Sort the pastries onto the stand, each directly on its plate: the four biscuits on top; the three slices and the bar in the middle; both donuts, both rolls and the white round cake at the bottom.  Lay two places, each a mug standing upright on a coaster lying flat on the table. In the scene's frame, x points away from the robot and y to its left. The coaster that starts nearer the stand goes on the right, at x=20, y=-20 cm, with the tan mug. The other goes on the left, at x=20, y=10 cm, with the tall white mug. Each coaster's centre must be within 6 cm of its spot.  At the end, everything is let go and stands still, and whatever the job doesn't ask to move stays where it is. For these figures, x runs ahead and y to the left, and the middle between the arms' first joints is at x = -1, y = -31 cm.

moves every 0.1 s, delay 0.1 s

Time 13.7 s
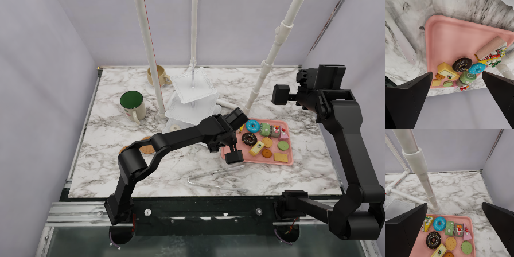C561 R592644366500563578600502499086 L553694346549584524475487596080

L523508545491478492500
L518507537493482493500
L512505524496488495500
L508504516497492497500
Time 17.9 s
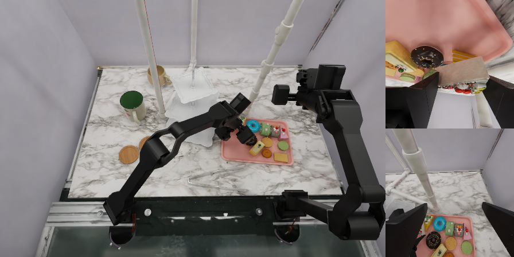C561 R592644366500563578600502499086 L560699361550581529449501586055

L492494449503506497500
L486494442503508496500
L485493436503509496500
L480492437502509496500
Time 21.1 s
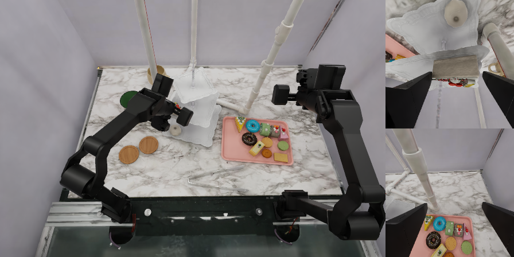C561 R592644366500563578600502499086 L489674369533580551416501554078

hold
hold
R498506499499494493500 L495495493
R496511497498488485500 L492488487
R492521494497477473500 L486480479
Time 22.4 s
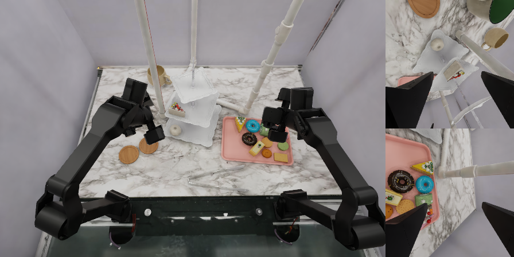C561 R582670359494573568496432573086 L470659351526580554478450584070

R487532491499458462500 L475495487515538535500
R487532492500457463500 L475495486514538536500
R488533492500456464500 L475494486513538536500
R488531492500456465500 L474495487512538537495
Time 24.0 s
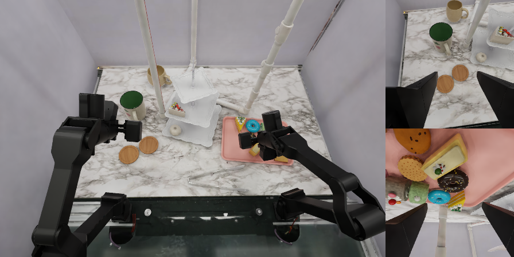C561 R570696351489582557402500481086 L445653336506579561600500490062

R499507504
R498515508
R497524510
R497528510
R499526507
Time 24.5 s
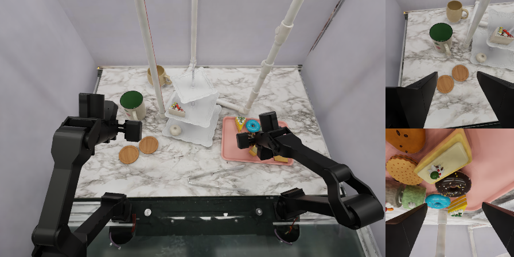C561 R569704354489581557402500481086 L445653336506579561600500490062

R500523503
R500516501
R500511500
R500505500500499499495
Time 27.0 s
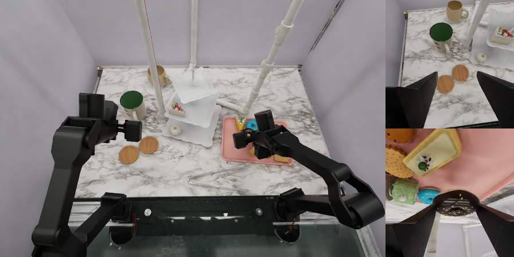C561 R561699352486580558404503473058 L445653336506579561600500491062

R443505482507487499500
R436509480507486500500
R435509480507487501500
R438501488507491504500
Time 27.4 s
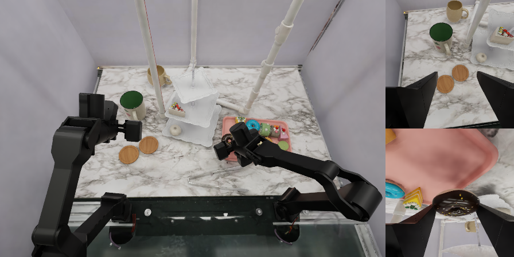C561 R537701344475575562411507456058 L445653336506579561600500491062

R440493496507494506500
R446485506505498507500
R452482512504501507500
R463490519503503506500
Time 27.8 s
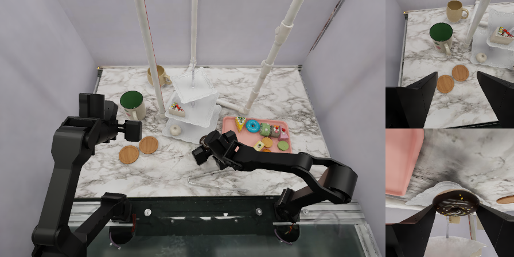C561 R513697346466567566412502453058 L445653336506579561600500491062

R471502521501502504500
R480513523
R485517524
R490518520
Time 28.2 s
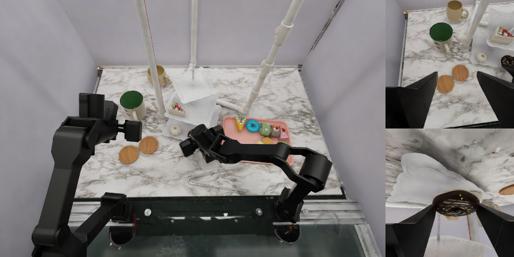C561 R506701354465566567411500454058 L445653336506579561600500491062

R492515516
R493510512
R494508510
R498505506501500500520
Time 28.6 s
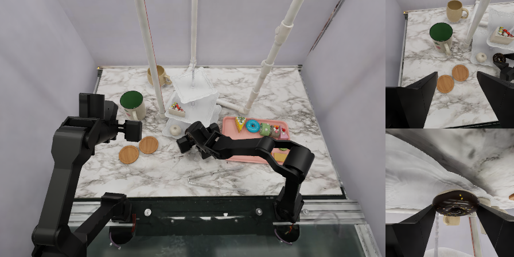C561 R503706359465566567411500454058 L445653336506579561600500491062

R499501502501500500520
R500500500500500500512
hold
hold
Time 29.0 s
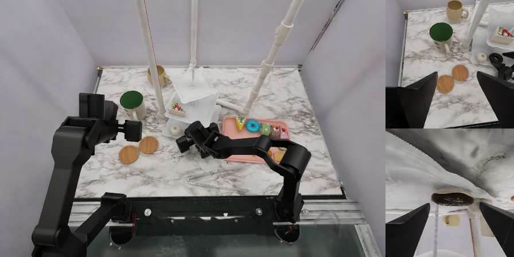C561 R503707360465566567411500454078 L445653336506579561600500491062

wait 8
R503494493
R507487487
R514481479
R517476473499501500500
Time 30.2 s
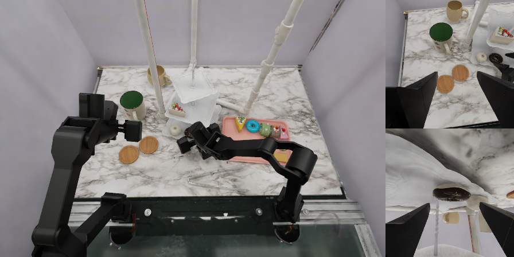C561 R506702355465565567411500454078 L445653336506579561600500491062

R527479474496505500500
R533483478493509500500
R546493485488517500495
R555499491485523501495
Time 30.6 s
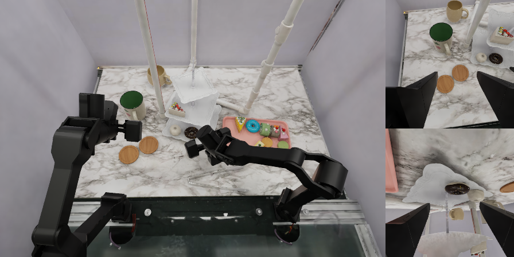C561 R521694346476573564405495470073 L445653336506579561600500491062

R563502493484529501494
R567502493484532501494
R568502492485536501494
R568501492485538501495
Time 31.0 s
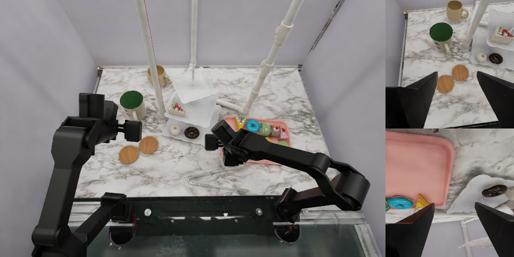C561 R545694344499584555401492511063 L445653336506579561600500491062

R563500492488537500495
R558500493490536500495
R547500494492531499496
R538499496494526500494
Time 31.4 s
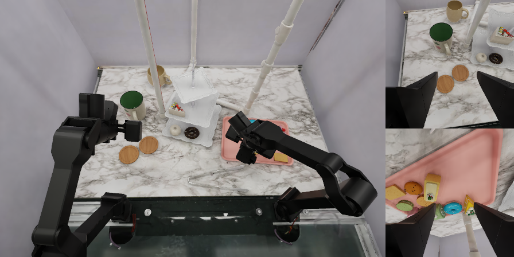C561 R568694342523590536419497558049 L445653336506579561600500491062

R525500496496518500500
R517501498497512499500
R507501499498506499494
R503500499
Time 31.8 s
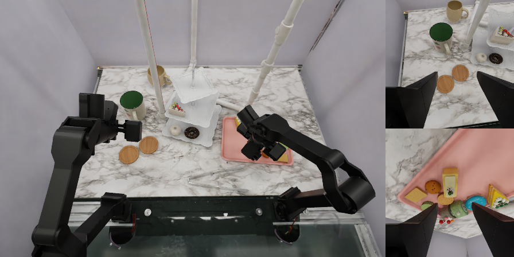C561 R576694341529592527431500572053 L445653336506579561600500491062

hold
hold
hold
R502509501500499500500
R504516503
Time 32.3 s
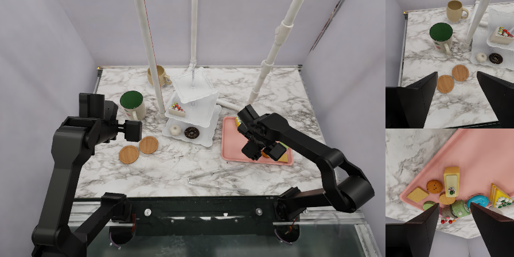C561 R576695341529592528431500572048 L445653336506579561600500491062

R505525504500498500500
R504529504
R502528502
R501524501
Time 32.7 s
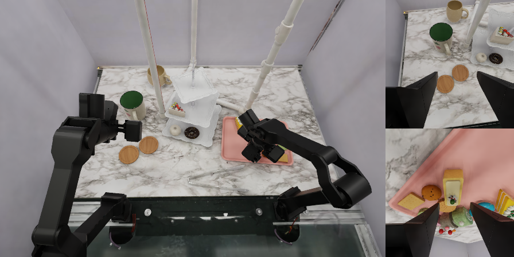C561 R577706342529591528430500571048 L445653336506579561600500491062

R500517500
R500511499
R500505500499499500495
R500502499499499500495
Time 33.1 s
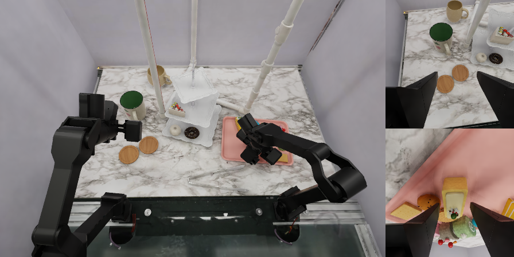C561 R577710342529592528430500571048 L445653336506579561600500491062

R501501499500500500492
R500500500500500500492
R500501500500500499492
R500500501500500500492
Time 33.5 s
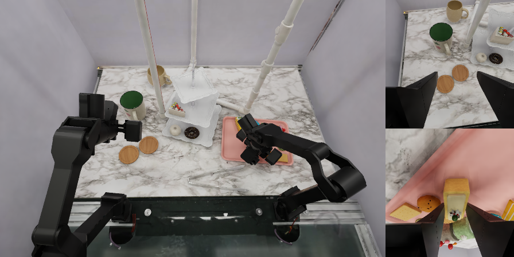C561 R578710342529592528429500571030 L445653336506579561600500491062

R499500500500500500495
R500500500500500500492
R500500499500500500492
R501500500500500500495
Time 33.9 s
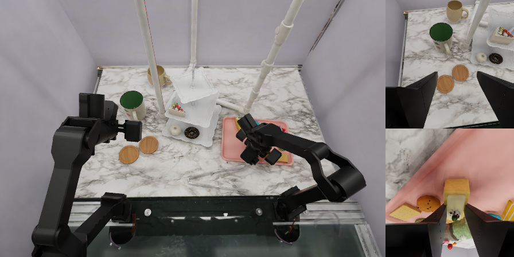C561 R577710342529592528429500571023 L445653336506579561600500491062

R500501499500500500492
R500500500500500500495
R500500499500500500495
R500500500500500500506
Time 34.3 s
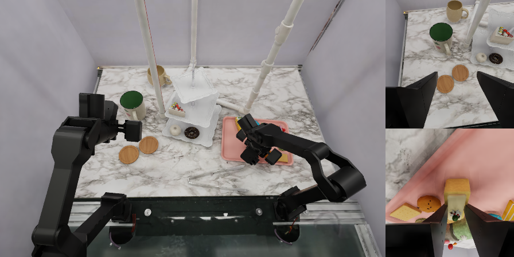C561 R578710342529592528429500571022 L445653336506579561600500491062

hold
R500489500
R500479500
R495464501500496500500
R491455501500493500500
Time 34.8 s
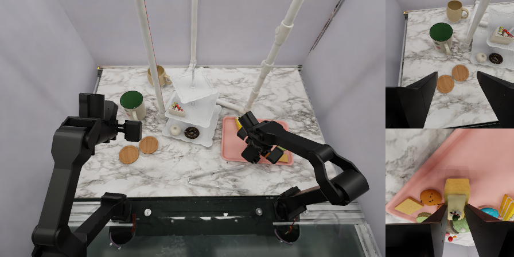C561 R577703342528592528429501570022 L445653336506579561600500491062

R476455505502482501500
R465462507502474501500
R452465510503466501500
R446462511504462501500
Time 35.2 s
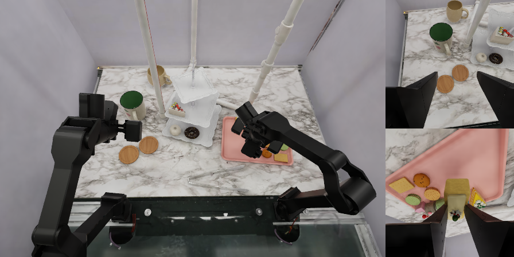C561 R564686345516591538410498543022 L445653336506579561600500491062

R443462511506460500500
R443463511507462500500
R444463512508464499500
R445463511509466499500
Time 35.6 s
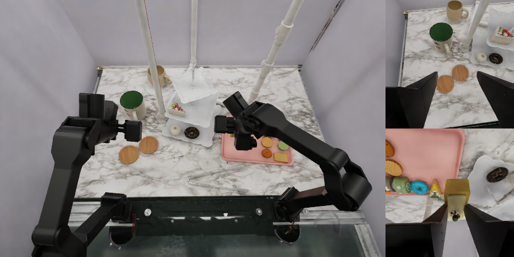C561 R540671350492588548401496490022 L445653336506579561600500491062

R453469510509472499500
R461475509508477499500
R470489513506484499500
R474500517504489500500
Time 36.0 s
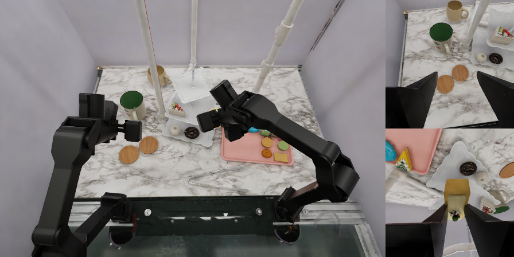C561 R524662354476582551410500457022 L445653336506579561600500491062

R480512521502495500500
R484518522
R490517520
R491514517
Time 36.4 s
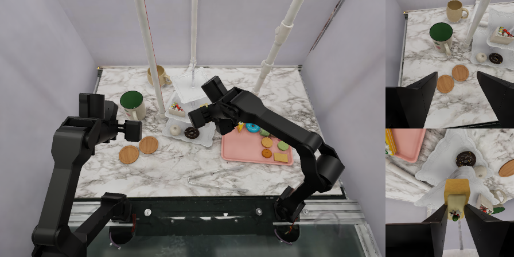C561 R517668362474582551411500454022 L445653336506579560600500491062

R493510513
R495508510
R497504505501499500523
R498502502501499500523
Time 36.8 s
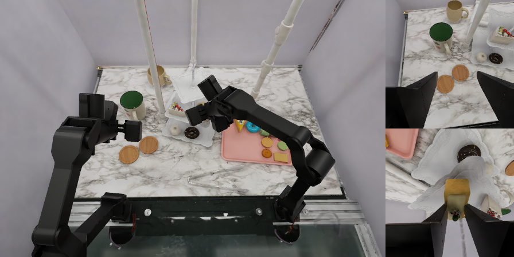C561 R515672366473582551412500453031 L445653336506579560600500491062

R500501500500500500514
hold
hold
hold
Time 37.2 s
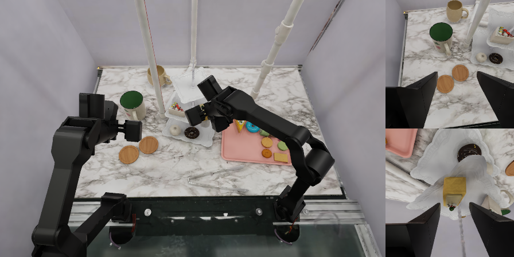C561 R515672366473581551412501453045 L445653336506579561600500491062

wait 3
R504493493
R508487487
R513481479
R516479474499501499500
R521487480498506499500
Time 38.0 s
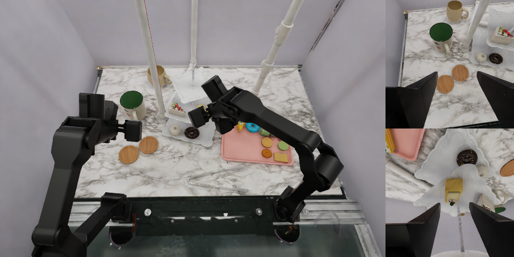C561 R520664359473582551412501453045 L445653336506579561600500491062

R523496489498509500500
R531514503497516500500
R536527511496521500500
R543537519496527500500
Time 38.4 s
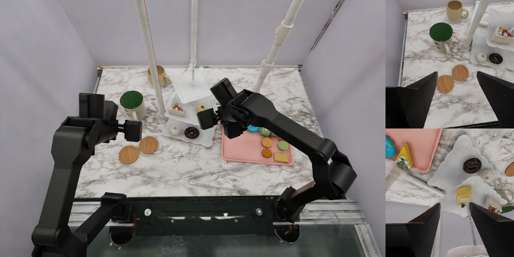C561 R531668358484584553404499472045 L445653336506579561600500491062

R546541522497529500500
R547543523497530500500
R545542522497529500500
R537534518498524500504
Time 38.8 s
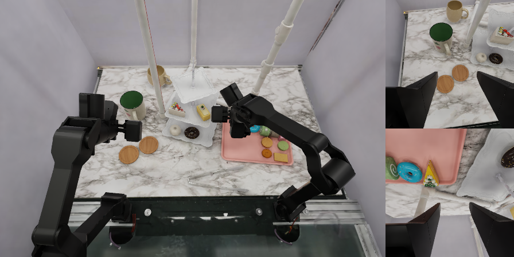C561 R550684367506586551401499513045 L445653336506579561600500491062

R531529515499520499500
R521519510499513499500
R514513507499509500500
R506506503500504500500
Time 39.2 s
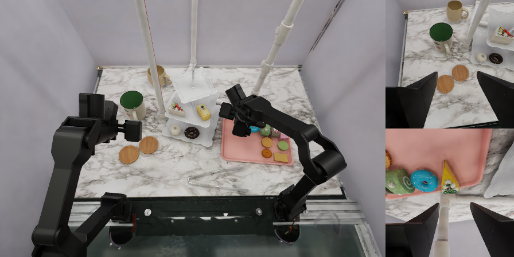C561 R560692371517586548406500533048 L445653336506579561600500491062

R502502501
hold
hold
hold
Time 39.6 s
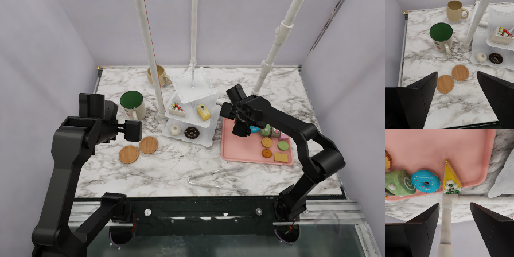C561 R560693372518586548406500534048 L445653336506579561600500491062

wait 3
R500509503
R502517505
R502527506
R501529507
R501528505
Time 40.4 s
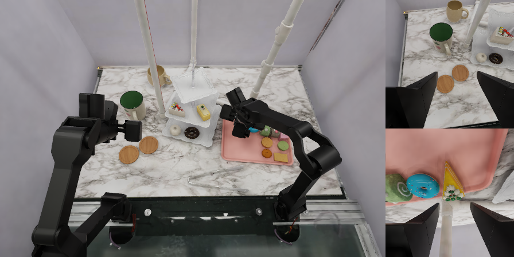C561 R561702374518586548406500534048 L445653336506579561600500491062

R501525502
R499517501
R500511500
R500506500499501500495
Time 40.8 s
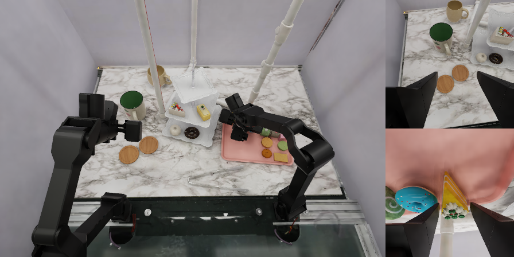C561 R561709374518586548406500534048 L445653336506579561600500491062

R500502500499501500495
R500501500500500500492
R500501500500500500492
R500500500500500500492
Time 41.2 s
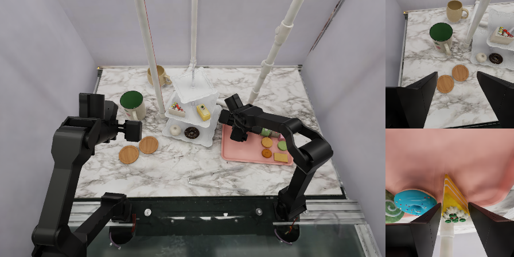C561 R561710374518586548406501535033 L445653336506579561600500491062

R500499501500500500492
R500501500500500500495
R499500500500500500492
R501500500500500500492
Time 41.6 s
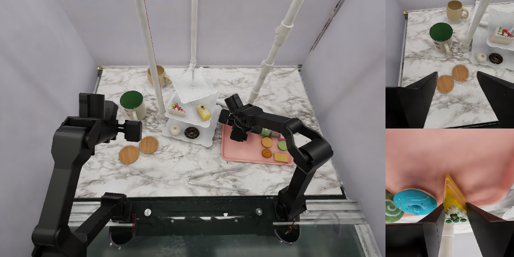C561 R561709374518586548406501535030 L445653336506579561600500491062

R500501500500500500495
R500501500500500500492
R500499500500500500495
R500499500500500500495
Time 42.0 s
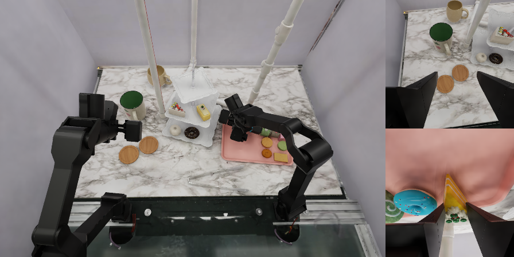C561 R561710374518586547406501535029 L445653336506579561600500491062

R500490500500500500507
R500479500
R497464496500497500500
R494455491500495500500
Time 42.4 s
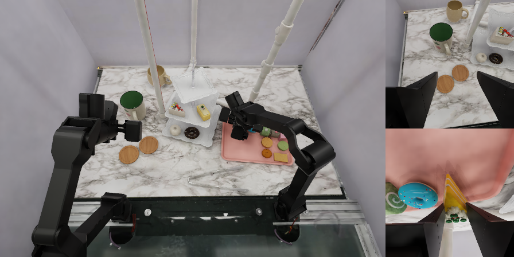C561 R561702374518586547406501534029 L445653336506579561600500491062

R484453481500487499500
R476456472500479499500
R469459465500473498500
R465459462500470498500
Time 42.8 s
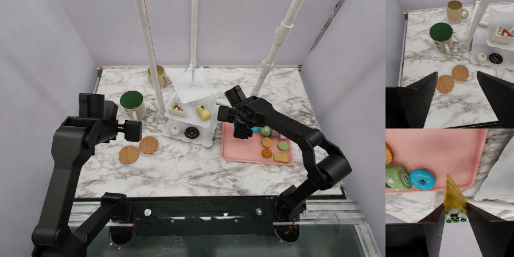C561 R550682362504586551400502503029 L445653336506579561600500491062

R458460465502468499500
R454461470504468500500
R449465478506470502500
R447467484507473504500
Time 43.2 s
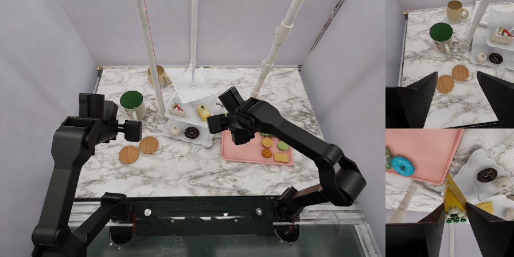C561 R533669352483584552406503466029 L445653336506579561600500491062

R453475491507478505500
R459480494506482504500
R467493503504488503500
R472502509503492502500
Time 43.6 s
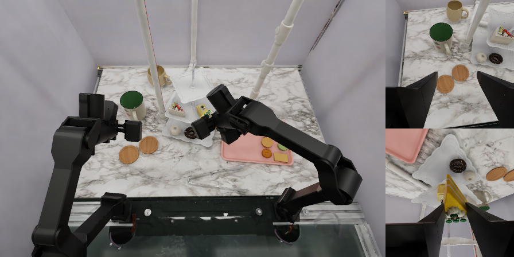C561 R516661349464578551418501442029 L445653336506579561600500491062

R479514516502496501500
R483518519
R487518517
R489516515
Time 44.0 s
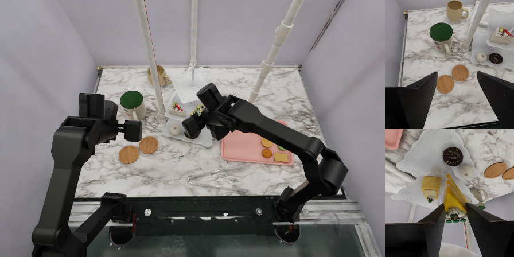C561 R508668356462577551420501440029 L445653336506579561600500491062

R492511511
R494507509
R497504504500500500519
R499501501500500500519
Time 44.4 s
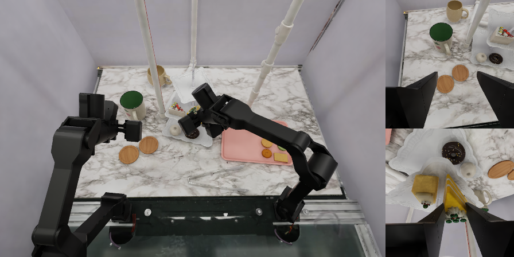C561 R506671360462577551420501440036 L445653336506579561600500491062

R500500500500500500511
hold
hold
hold
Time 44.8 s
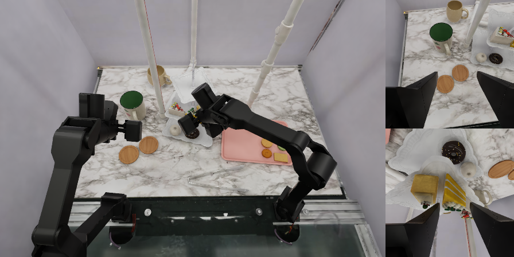C561 R506671360462577551420501440047 L445653336506579561600500491062

R505493494
R510487488
R517480479499501500500
R522476474498502501500
R528483476494509506500
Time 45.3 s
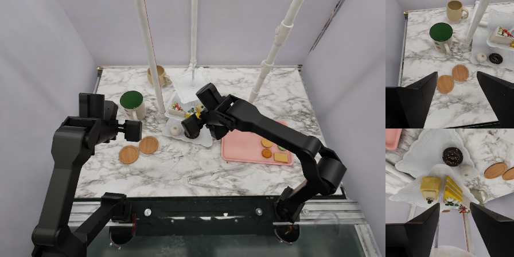C561 R511664352462577551420499441047 L445653336506579561600500491062

R531493480490515510500
R537510485483526516500
R542519489479534520500
R546525491476541523500
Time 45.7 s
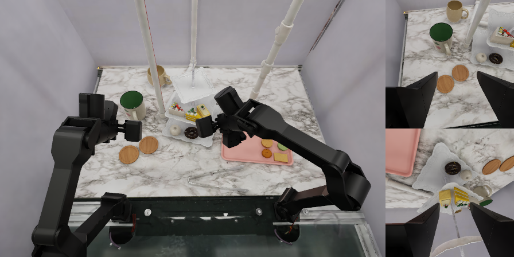C561 R529666346464580547407469482047 L445653336506579561600500491062

R547525491476543524500
R546524491477544525506
R545524490478545524506
R544524491479546524505
